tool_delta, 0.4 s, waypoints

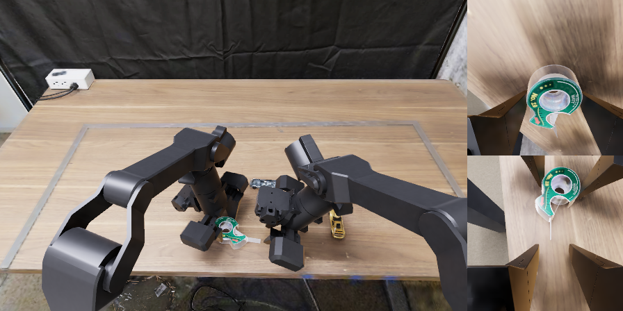R 68 571 326, -46 88 9, 17 -2 99, 33. L -26 600 354, 22 97 -10, 47 -2 88, 52. Camera 621, -1 72 70, 100 1 0

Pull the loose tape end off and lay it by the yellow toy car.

R507498539501500500490 L500500500500500500489
